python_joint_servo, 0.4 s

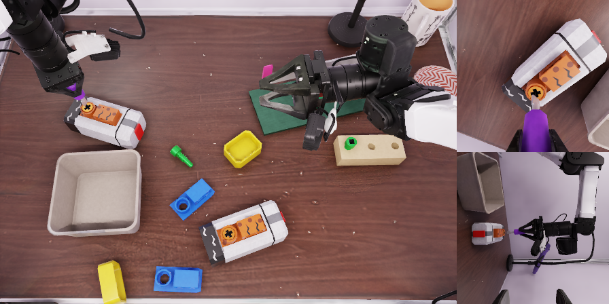R joints 25 108 66 29 -70 -100, 340 -63 233, -10 99 -9, 3 9 100, 41. L joints -15 122 117 -81 0 47, 408 294 151, 6 -1 -100, -88 -48 -4, 22. Camera 3 0 723, 43 0 -90, 0 -100 0
right.servo_j([0.440, 1.886, 1.151, 0.514, -1.216, -1.742])
right.gripper.move(0.041)
left.servo_j([-0.257, 2.128, 2.039, -1.421, -0.002, 0.820])
left.gripper.move(0.022)

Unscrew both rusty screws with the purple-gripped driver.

left.servo_j([-0.249, 2.161, 2.073, -1.449, -0.001, 1.320])
left.gripper.move(0.000)
